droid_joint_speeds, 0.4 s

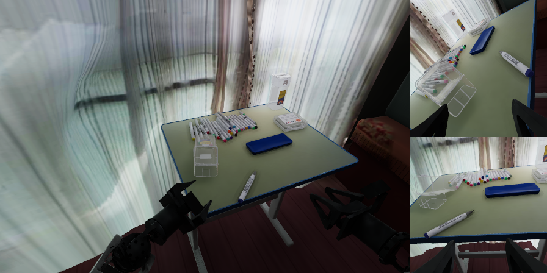R joints 22 -19 -11 138 -30 -37 13, 466 -226 112, 90 41 -15, 40 -91 -13, 51. L joints -8 30 -14 -130 -7 19 23, 496 78 85, 76 -63 -13, -60 -61 -52, 65. Torso joints -520. Base. Camera 154 61 536, 80 0 -60, 0 -100 -1

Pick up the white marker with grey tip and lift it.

[-0.16, -0.27, -0.03, -0.09, -0.08, 0.11, 0.26, 0.50, 0.47, 0.19, -0.23, 0.17, -0.03, -0.17, 0.43, 0.28, 0.000, 0.000, 0.000, 0.000]
